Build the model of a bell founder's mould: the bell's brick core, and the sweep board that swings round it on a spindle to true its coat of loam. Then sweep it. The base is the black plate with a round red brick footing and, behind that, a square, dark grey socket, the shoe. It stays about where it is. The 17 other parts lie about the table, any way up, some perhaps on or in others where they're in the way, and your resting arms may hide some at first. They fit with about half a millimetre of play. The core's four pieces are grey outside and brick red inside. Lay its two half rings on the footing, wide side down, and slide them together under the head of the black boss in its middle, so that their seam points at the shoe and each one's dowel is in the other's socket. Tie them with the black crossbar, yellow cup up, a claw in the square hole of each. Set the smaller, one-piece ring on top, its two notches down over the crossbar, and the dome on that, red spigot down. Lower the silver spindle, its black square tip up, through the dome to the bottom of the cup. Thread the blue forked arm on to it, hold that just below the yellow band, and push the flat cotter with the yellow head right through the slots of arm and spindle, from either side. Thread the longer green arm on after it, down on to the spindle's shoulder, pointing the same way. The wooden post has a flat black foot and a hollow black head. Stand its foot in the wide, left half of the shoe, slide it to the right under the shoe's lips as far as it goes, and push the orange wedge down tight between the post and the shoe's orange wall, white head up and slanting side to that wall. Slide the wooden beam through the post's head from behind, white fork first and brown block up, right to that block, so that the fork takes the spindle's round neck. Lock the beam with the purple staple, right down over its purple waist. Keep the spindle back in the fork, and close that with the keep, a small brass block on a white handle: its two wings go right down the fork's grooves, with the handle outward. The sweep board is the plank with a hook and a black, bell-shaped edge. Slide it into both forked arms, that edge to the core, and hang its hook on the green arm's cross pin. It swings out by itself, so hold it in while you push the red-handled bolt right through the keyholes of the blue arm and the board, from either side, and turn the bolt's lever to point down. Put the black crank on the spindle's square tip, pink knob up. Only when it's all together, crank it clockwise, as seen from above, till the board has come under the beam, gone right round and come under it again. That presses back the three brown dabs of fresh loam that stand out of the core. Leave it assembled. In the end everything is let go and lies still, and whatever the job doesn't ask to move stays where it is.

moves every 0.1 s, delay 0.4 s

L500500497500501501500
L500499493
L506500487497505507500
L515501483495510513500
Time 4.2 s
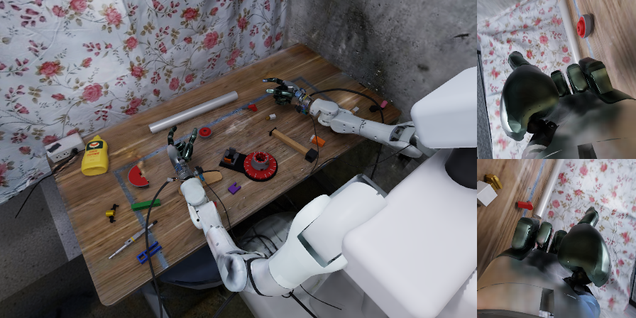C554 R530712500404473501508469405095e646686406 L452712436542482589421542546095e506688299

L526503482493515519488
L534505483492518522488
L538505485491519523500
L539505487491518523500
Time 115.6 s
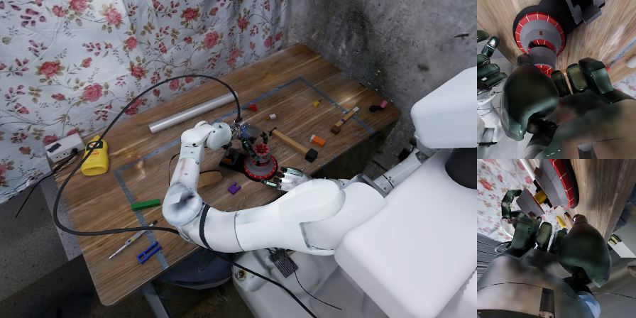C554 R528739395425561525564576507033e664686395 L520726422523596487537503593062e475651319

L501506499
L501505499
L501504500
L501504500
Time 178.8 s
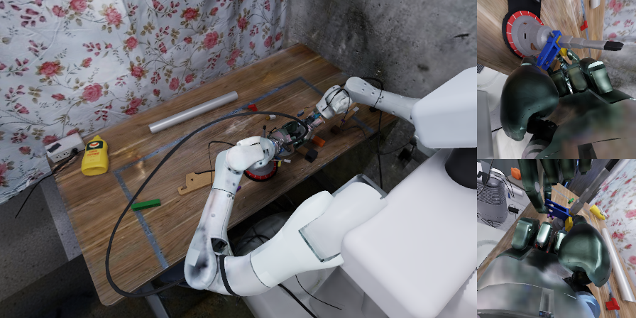C554 R530716427403500476499400506027e661672418 L533716410471587539574494567032e486671296

R516500505 L505486494
R527501506 L508476490
R533500506 L509470488
R522500505 L503475491
R507499501 L497484495501499501500
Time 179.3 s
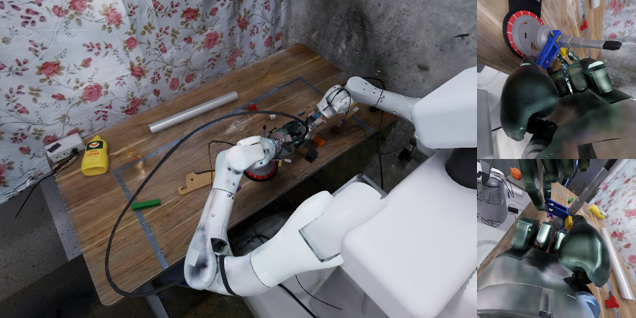C554 R534716429403500477499400506027e664670417 L534713408471588539574494567032e485670295

R500499498 L480491492499494499500
R500500498 L469493488498490498500
L450500484497486498500
L443506482497484498500
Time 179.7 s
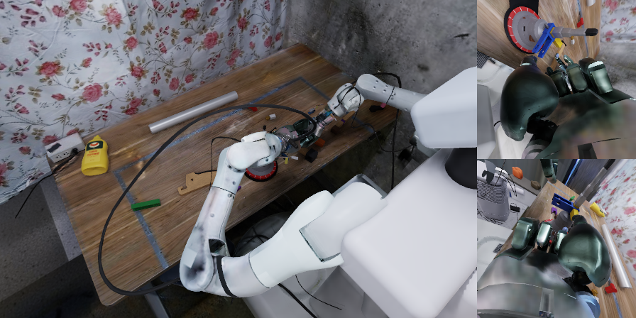C554 R541716431403500477499400505027e669668417 L536705405471587539573494568032e484666292

Re502495503 L436512482496482498500
Re502495503 L438515481496483497500
L439516482496483497500
L439518482495483497500
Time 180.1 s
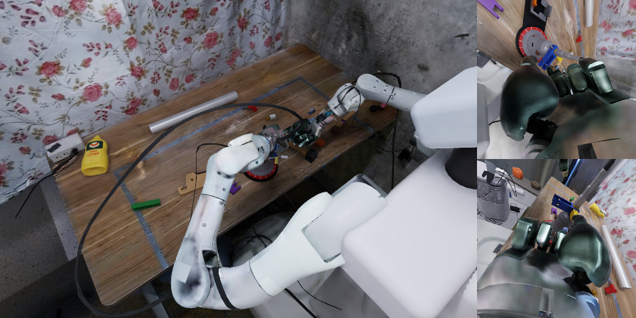C554 R541716431403500477499400505027e669667417 L519703401468589532561493579032e482660283

L440519483495483496500e508501486
L439519484496483496500e509507490
L440518485497483496500
L441519485497483497500
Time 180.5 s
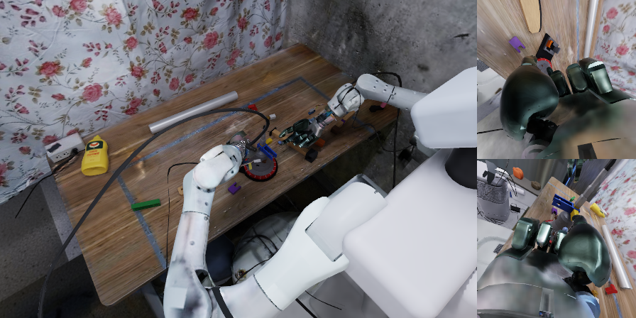C554 R541716431403500477499400506027e669667417 L492709394465592518538496593032e483653271

L441519486497484497500
L441520486497484496500
L440520488497484496500e498508510
L441520489497484497500e497509513
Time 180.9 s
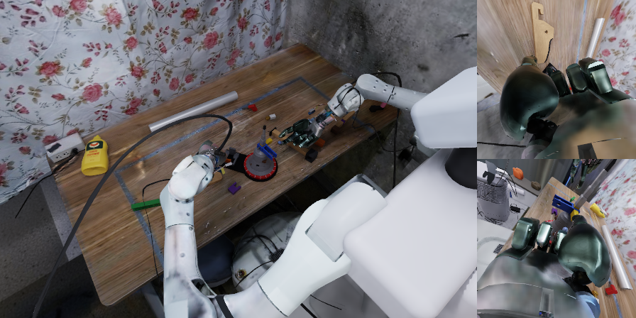C554 R541716431403500477499400506027e669667417 L471715389466594508518498598032e485653269

L442522490497484497500
L442522490498485497500
L449522491498487498500
L457520493498489498500
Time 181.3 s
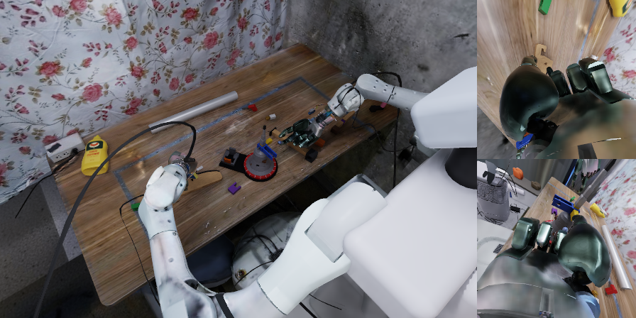C554 R541716431403500477499400506027e669667417 L447723383470595496496503600032e484655272

L475515498499494498500
L486510500500497499500
L495505502
L498504500
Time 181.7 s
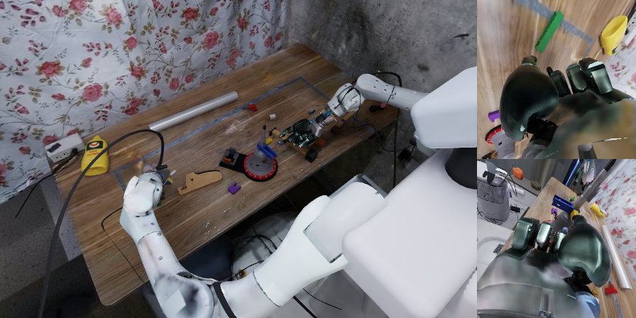C554 R541716431403500477499400506027e670666417 L427732379475596488478507597032e482658278

hold
hold
hold
hold
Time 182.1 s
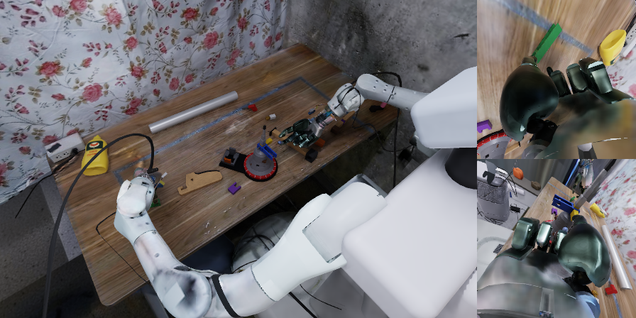C554 R541716431403500477499400506027e670666417 L423735378476596487475507597032e482659281

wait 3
L498507499503500501500
L497514497506500501500
L496525493504500500500
L495530492
L496525496
L497516499
